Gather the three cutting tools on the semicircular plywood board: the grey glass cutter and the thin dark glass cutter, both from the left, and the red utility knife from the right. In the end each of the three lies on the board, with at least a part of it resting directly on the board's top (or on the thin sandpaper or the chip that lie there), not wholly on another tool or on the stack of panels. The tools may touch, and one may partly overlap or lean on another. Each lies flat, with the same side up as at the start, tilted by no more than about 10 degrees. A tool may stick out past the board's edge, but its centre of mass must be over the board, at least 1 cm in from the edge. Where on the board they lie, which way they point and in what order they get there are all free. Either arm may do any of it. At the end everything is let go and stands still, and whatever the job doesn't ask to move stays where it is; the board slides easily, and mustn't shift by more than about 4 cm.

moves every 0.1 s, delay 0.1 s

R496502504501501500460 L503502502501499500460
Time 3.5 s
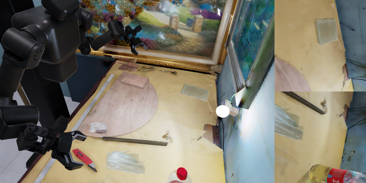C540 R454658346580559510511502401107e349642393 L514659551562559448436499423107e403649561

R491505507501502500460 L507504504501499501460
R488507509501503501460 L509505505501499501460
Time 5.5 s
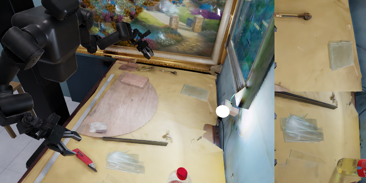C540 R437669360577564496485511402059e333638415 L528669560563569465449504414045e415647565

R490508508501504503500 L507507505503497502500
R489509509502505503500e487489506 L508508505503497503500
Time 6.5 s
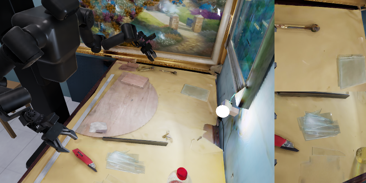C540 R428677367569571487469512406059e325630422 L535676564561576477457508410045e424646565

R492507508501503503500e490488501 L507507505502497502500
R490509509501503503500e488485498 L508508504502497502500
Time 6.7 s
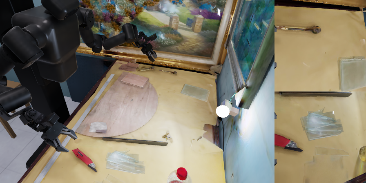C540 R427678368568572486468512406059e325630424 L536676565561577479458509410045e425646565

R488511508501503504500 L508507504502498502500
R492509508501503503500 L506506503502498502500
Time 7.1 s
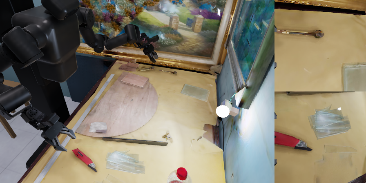C540 R423681371564575483462512408059e321625424 L539680566559579483461510408045e429646565

R490509507501502504500 L506506504
R493508507501501503500 L506505503501499501500
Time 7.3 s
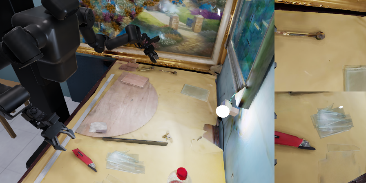C540 R422683372562576482460511409059e319622423 L540681567558580485462510408045e430646564

R494506506501501502500e492488493 L505505504501499502500
R494505505e490485490 L505504503502499501500
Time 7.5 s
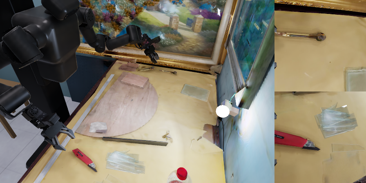C540 R421684374561577482459511410059e318621423 L541682568558580486463510408045e431645564

R494505504500501502500 L503503503
R495505505 L503504501501499501500
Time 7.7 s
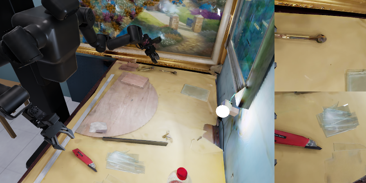C540 R419685374560578481458511410059e317619422 L542683568557581487463512408045e433645564

R496505504501501501500e493487488 L503504501
R495505504e492484483 L503503501
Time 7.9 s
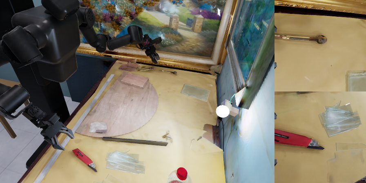C540 R419685375559578481457511411059e316617421 L542683569557581488464512407045e433645564

R494505503500500502500 L503503502501499501500
R495505504 L503503502
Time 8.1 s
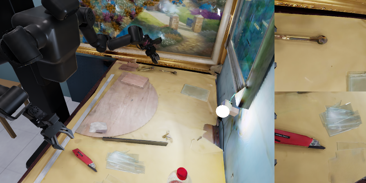C540 R418686375559579480456511411059e314615418 L543684569557582488464512407045e434645564

R497503504501501501500e495489487 L503503502
R496504503e495486483 L502503502
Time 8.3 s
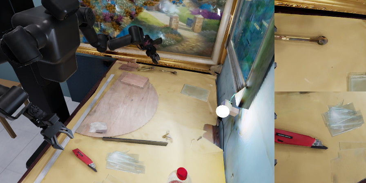C540 R418687376558579480455511411059e314613417 L543685569556582489465512407045e435645563

R495505503 L503502502
R495505504500501502500 L503502502501499501500
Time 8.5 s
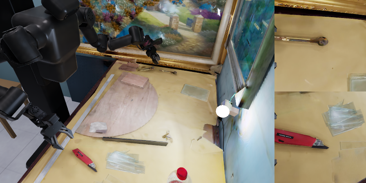C540 R417687376558579480455511411059e313611414 L544685570556582489465512407045e435645563

R496503503 L503502502
R497503503e497490487 L503503501
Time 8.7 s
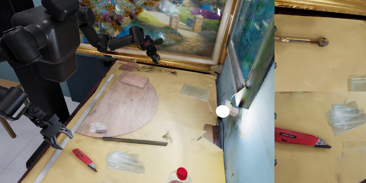C540 R416688377557580480454510412059e313611414 L544686570556582490465512407045e436645563

R497503503501501501500e497488484 L502503502
R495505504 L502503501
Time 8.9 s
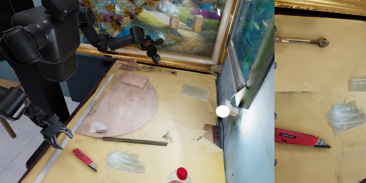C540 R416688377557579479454510412059e312609413 L545686570556583490466512407045e436644563

R497503503 L502502501
R498502501
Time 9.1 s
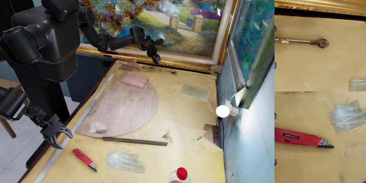C540 R415689378556580480453510412059e312608411 L545687571556583490466512407045e436644563

hold
hold
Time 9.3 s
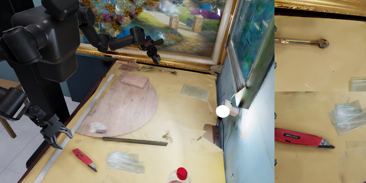C540 R415689378556581480453510412059e312608411 L545687571556583490466512407045e437644563

R504502499500501501500 L506502499
R509504497 L511504499
R513503496500501501500 L514505498
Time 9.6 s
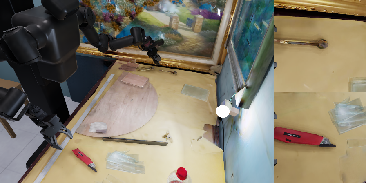C540 R415690378555581479453510413059e312608411 L546687571556583491466513407045e437644563

R513504495500501502500 L514505499
R510502497e507509486 L510503499
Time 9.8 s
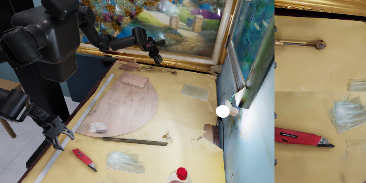C540 R418691377553582479451509413059e314612409 L549688570556583491466513407045e440644562

R510502497499501501500e508509487 L510504499499501500500
R509505497499502503500 L512505499499502499500
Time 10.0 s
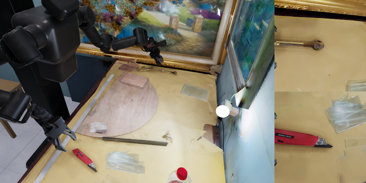C540 R420691376552582478451508413059e316615406 L551689570556583490465512407045e442643561

R513506497500502503500 L513506499
R514505495500502503500 L513507499499501500500
